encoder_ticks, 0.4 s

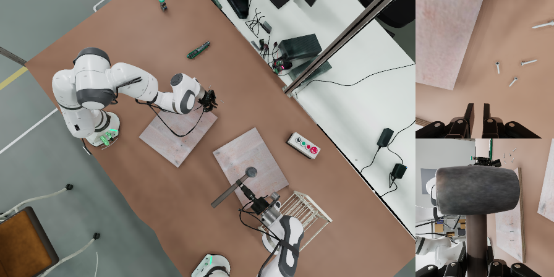R joints -35 -1 46 -147 89 107 -56, 385 -199 252, -6 96 -26, 4 -26 -97, 27. L joints -17 26 -19 -123 -68 177 -89, 565 202 84, 33 -42 -85, 82 58 3, 15. Camera 325 -31 1357, 7 9 -99, 78 -62 0
1651,2039,2574,374,3059,3267,1406,27,1854,2345,1827,646,1276,4059,1038,15

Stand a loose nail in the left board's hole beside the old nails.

1651,2039,2574,374,3059,3267,1406,0,1840,2416,1848,685,1239,4118,988,15
